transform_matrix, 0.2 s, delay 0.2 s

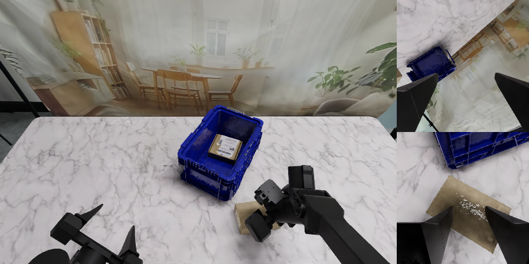R 372 -193 64, 38 31 -87, 62 -78 -1, 50. L 286 185 197, 93 -14 -33, 31 76 57, 86. Camera 87 -10 707, 69 1 -73, 2 -100 0
right matrix: 0.682 0.624 0.380 0.372 0.540 -0.781 0.314 -0.193 0.493 -0.009 -0.870 0.064; gripper: 0.050
left matrix: -0.167 0.315 0.934 0.286 0.640 0.755 -0.140 0.185 -0.750 0.575 -0.328 0.197; gripper: 0.086

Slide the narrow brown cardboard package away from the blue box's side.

right matrix: 0.685 0.622 0.381 0.373 0.537 -0.783 0.313 -0.193 0.493 -0.010 -0.870 0.055
left matrix: -0.174 0.426 0.888 0.287 0.667 0.714 -0.212 0.160 -0.725 0.555 -0.408 0.195
